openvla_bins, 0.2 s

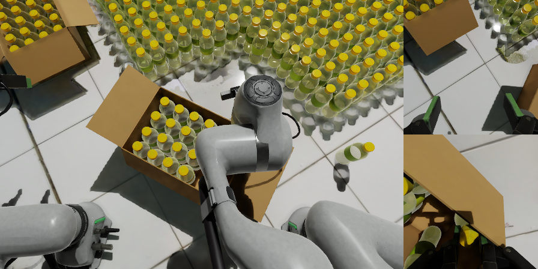R 122 17 780, 4 28 96, 96 -29 5, 30. L -470 -125 630, 6 -17 98, 100 -3 -6, 90. Camera 925, -3 -28 -96

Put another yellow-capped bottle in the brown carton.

128 125 121 128 128 128 126 128 128 128 128 128 128 253
